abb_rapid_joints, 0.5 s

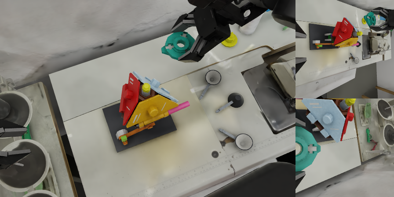R joints -52 -64 46 -121 -42 52 48, 434 -160 239, 15 63 -76, 97 -23 0, 74. L joints 47 88 58 -130 51 28 -70, 318 222 335, -6 -70 -71, -100 9 0, 34. Camera 148 47 799, 32 -14 -94, -39 -92 0
T_ROB_R: MoveAbsJ [-51.9,-63.8,46.1,-120.9,-42.0,52.5,48.3], vmax, fine, tool0;
T_ROB_R: g_MoveTo 74.1;
T_ROB_L: MoveAbsJ [47.0,87.7,58.5,-130.2,50.8,27.9,-70.0], vmax, fine, tool0;
T_ROB_L: g_MoveTo 34.1;

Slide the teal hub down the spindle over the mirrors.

T_ROB_R: MoveAbsJ [-67.9,-55.6,51.1,-123.3,-35.6,49.4,71.5], vmax, fine, tool0;
T_ROB_R: g_MoveTo 33.3;
T_ROB_L: g_MoveTo 35.4;
